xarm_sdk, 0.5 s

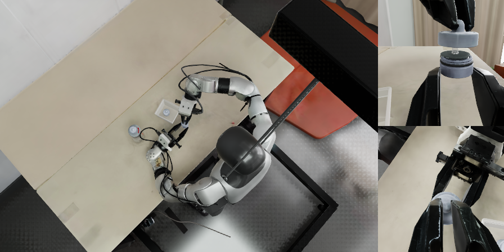R 271 8 134, -36 61 -71, 87 50 -1, 8. L 269 15 88, 2 -98 20, -100 -2 2, 25. Camera -24 255 1392, 21 -19 -96, -67 -74 0
right.set_servo_cartesian([270.7, 7.9, 134.3, -179.0, -45.0, 119.0])
right.set_gripper_position(77)
left.set_servo_cartesian([268.8, 15.5, 87.9, 4.4, -78.3, 86.9])
left.set_gripper_position(252)

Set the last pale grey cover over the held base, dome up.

right.set_servo_cartesian([270.4, 6.1, 114.3, -178.5, -44.8, 118.6])
right.set_gripper_position(0)
left.set_servo_cartesian([268.1, 15.7, 87.5, 4.7, -78.4, 86.3])
left.set_gripper_position(0)
